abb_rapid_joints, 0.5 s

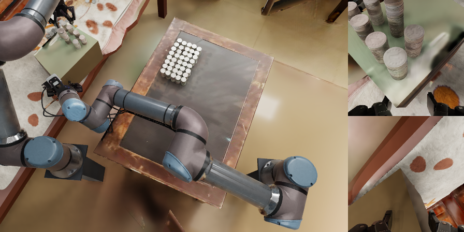R joints 161 -14 27 -154 -113 44, 325 523 55, 62 55 -57, -41 84 36, 59. L joints 90 -50 62 -75 -97 -13, 627 570 70, -44 -13 -89, -27 96 0, 59. Camera -155 -18 1036, 35 2 -94, 8 -100 1
T_ROB_R: MoveAbsJ [160.5,-14.5,26.7,-153.7,-112.7,44.0], vmax, fine, tool0;
T_ROB_R: g_MoveTo 58.8;
T_ROB_L: MoveAbsJ [89.6,-50.2,61.9,-74.7,-97.5,-13.2], vmax, fine, tool0;
T_ROB_L: g_MoveTo 58.6;

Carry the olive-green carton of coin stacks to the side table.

T_ROB_R: MoveAbsJ [161.3,-26.9,45.7,-160.9,-113.8,44.8], vmax, fine, tool0;
T_ROB_R: g_MoveTo 21.4;
T_ROB_L: MoveAbsJ [86.4,-56.4,67.0,-73.3,-99.0,-16.0], vmax, fine, tool0;
T_ROB_L: g_MoveTo 21.3;
